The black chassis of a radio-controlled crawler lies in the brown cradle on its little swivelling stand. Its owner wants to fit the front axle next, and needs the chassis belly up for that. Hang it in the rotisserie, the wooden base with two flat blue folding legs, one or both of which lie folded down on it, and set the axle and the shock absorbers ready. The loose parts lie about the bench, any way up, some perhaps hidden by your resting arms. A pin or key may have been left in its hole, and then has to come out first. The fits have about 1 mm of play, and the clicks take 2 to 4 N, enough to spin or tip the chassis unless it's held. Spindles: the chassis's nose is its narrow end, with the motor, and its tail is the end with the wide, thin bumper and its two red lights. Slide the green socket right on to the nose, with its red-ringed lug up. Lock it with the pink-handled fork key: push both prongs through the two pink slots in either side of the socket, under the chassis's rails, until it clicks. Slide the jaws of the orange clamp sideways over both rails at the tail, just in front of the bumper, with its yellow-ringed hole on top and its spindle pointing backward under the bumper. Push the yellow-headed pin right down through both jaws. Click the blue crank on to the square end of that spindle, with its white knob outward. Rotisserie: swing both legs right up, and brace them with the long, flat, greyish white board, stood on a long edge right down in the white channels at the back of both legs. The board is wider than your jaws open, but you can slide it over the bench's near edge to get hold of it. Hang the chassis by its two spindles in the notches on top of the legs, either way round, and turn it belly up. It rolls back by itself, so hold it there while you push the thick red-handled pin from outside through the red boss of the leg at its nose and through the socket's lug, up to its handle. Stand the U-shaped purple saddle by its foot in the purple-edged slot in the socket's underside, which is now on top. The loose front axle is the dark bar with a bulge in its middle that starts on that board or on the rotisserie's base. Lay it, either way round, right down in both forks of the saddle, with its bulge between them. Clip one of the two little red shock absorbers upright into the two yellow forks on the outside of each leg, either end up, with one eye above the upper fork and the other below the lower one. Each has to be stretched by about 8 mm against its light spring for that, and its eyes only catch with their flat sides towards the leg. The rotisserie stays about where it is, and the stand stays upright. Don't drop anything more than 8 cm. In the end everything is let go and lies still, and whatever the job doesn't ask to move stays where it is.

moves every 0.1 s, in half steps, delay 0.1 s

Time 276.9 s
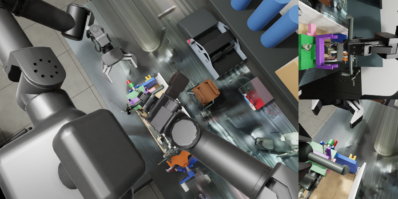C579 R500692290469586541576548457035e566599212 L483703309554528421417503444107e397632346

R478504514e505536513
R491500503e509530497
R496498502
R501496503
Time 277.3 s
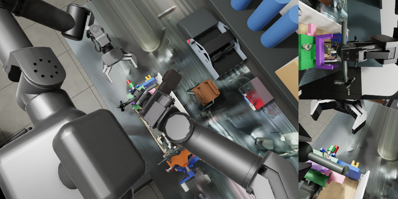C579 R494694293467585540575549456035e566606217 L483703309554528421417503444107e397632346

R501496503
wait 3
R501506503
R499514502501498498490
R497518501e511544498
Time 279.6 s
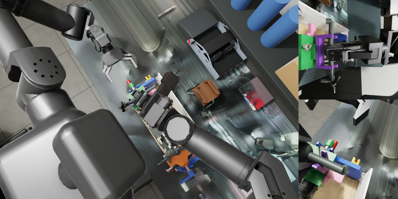C579 R494703294467585540576549457035e569624215 L483703309554528421417503444107e397632346

R498508499e501520496
R498504499
R499504497
R499504497
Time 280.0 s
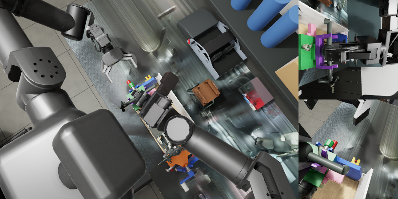C579 R493704294467585541576550458035e569626215 L483703309554528421417503444107e397632346

R499504497
R499504497
R499504497
R499504497
R499504497
R499504497
R499504497
R499504497
R499504497
R499504497
R501502498
R500500500
R500500500500500500517
R500502500501500498517
R500502500501500498515
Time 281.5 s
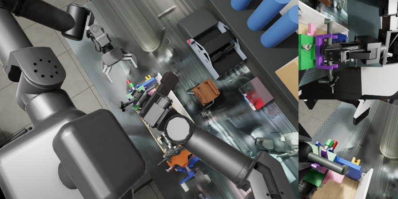C579 R494704295467585541576549457042e569626215 L483703309554528421417503444107e397632346

R497500498500498500505
hold
hold
hold
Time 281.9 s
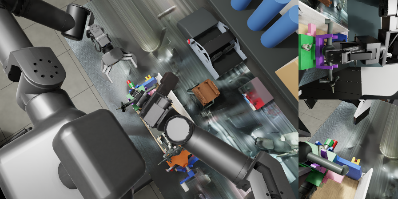C579 R493704294467585541576549458051e569626215 L483703309554528421417503444107e397632346

R503488495
R510476490
R517462485
R520454482
R531450483
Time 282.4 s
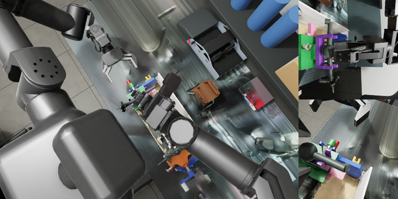C579 R495699292467585540576549458051e570623211 L483703309554528421417503444107e397632346

R542450485
R548450489e511482445
R548452489e508486445
R541462494
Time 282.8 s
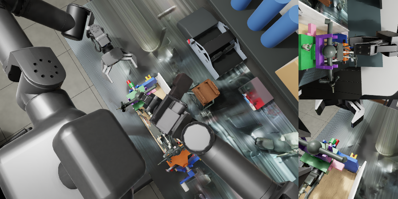C579 R503689288467585540576549458051e572618202 L483703309554528421417503444107e397632346

R533470498
R517484500
R508494503
hold
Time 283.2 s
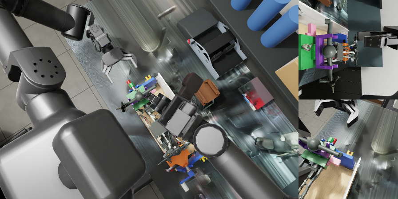C579 R508685287467585540576549458051e573615197 L483703309554528421417503444107e397632346

hold
hold
hold
hold
